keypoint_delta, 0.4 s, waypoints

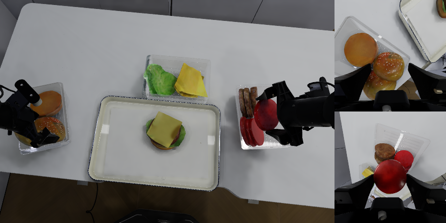R 253 596 198, -26 93 27, 31 34 -89, 82. L -338 688 191, 29 96 6, 72 -17 -67, 98. Camera 759, 1 95 33, 100 -1 0

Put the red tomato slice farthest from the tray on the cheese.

R454494497463492476537500543 L500500500503499497497501503
